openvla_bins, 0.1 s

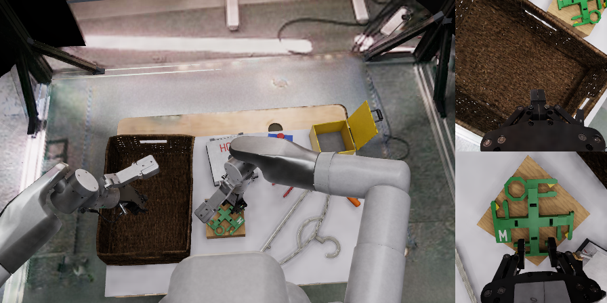R 6 158 1192, -14 52 84, -71 -64 28, 28. L -221 124 1068, 37 15 92, 56 75 -35, 0. Camera 1238, -2 -41 -91

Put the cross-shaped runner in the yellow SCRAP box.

128 130 131 128 128 128 103 128 128 128 128 128 128 0
